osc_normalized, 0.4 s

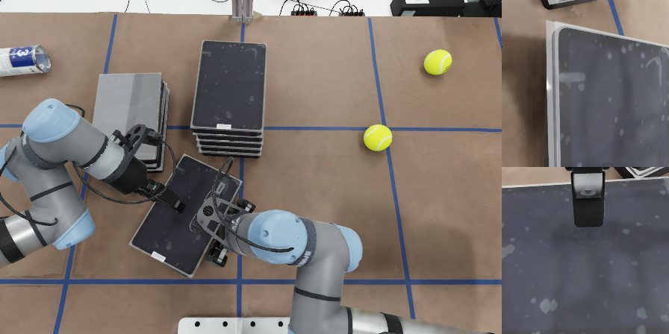R 318 39 40, 19 34 -92, 88 -48 1, 88. L 372 152 67, -28 -51 -81, -38 -72 58, 88. Camera 195 -15 793, 35 -2 -94, -1 -100 2

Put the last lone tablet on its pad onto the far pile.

[0.000, -0.001, 0.047, 0.000, 0.000, 0.000, -1.00, 0.001, 0.004, 0.050, 0.000, 0.000, 0.000, -1.00]
